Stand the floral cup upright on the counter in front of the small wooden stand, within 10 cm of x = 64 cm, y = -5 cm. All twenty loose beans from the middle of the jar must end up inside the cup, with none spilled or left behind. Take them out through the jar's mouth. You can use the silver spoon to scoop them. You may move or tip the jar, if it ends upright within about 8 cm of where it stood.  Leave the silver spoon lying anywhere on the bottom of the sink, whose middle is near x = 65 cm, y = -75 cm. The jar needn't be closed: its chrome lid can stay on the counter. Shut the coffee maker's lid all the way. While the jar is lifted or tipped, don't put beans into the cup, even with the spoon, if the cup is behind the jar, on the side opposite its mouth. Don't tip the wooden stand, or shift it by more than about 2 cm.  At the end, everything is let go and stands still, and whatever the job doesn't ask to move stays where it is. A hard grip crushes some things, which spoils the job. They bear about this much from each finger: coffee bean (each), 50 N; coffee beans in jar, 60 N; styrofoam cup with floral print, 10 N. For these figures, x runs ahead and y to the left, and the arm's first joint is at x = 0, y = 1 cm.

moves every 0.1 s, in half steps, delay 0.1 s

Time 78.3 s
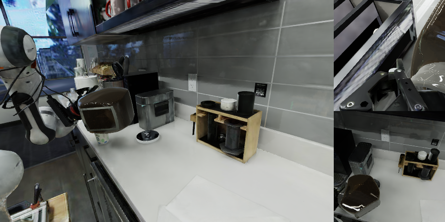C520 R422530426577437488557576470026e380486362

R477504506467528493490
R478502504467526493490
R478502504467526493490
R478502504467526491490
R476502504465526490490
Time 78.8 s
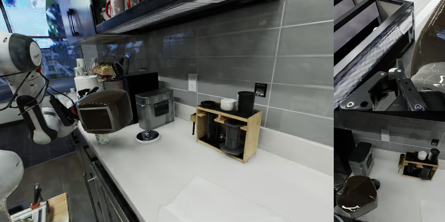C520 R420532429576437486554575462026e380490367

R476504506465524492490
R478502504467522493490
R479498500469518491490
R480494496471516492490
R483492495471516492490
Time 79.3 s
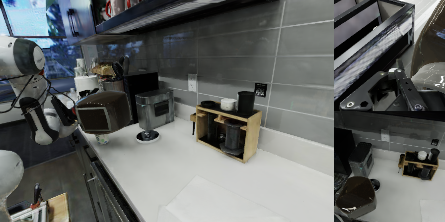C520 R419534431576437484552573457026e379492369

R483492493473516492490
R483492493474514490490
R485494494475514493490
R491498493476512495490
R497500495482510499490
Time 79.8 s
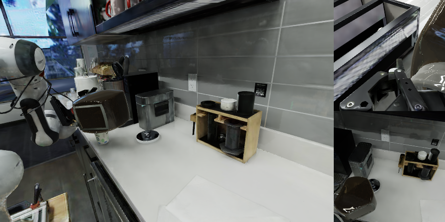C520 R417533430573433486554569453026e379493370

R501500496485510500490
R503498497491508502490
R504498499495506503490
R504496499
R504498499
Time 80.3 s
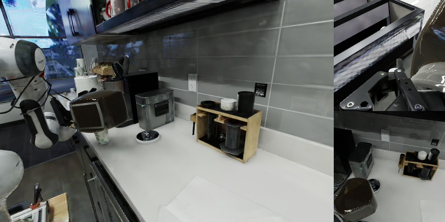C520 R416533430572431487553565445026e379493370

R504498499
R504498499
R504498499
R504498499
R504500499
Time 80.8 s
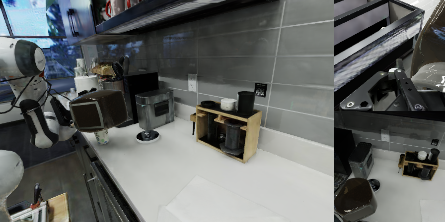C520 R416533430572432487552565445026e379493370

R504502499
R504504501
R504504501
R504504501
R504504501
R504504501
R502502499
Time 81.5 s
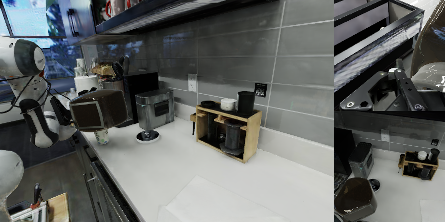C520 R417532430572432487552565445026e379493369

hold
hold
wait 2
R487504517493498494490
R475508537487498486490
R462512554481498480490
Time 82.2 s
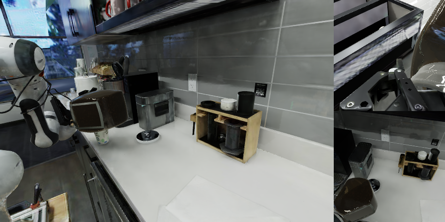C520 R417533430572432487552565444026e379493370

R450518567477496473490
R445522570475498470490
R441522569478498469490
R441522562478500469490
R444520559477500471490
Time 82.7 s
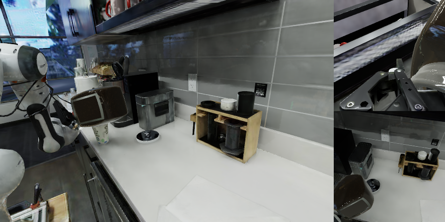C520 R412535440565424500559550437026e377497373

R449520554475502472490
R454520551474502474490
R461522549474502476490
R465524550472500480490
R469526551470500481490
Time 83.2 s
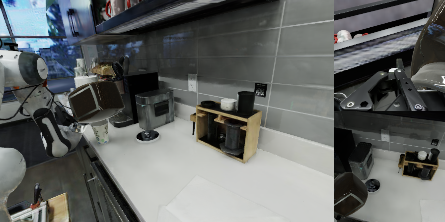C520 R405537449554416511563532430026e374502376

R470528554468498482490
R475528551467498484490
R478528548468496487490
R482528543470496489490
R484526541471496492490
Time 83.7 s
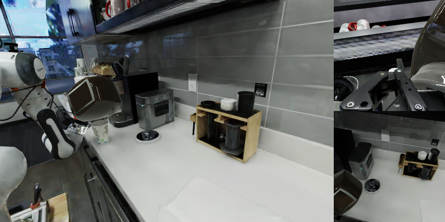C520 R401539456546415523564514424026e371503377

R487522538471494494490
R490518537473494494490
R493514533472494496490
R493512531472494496490
R496512530473494499490
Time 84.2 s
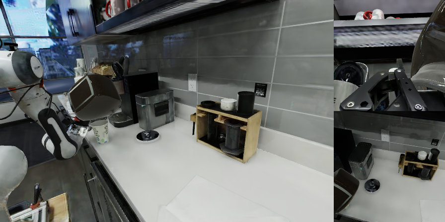C520 R399543461542417537564499423026e370502375

R494512527473494499490
R494512527473494501490
R494512527473494501490
R494512527475494501490
R495512526475494501490
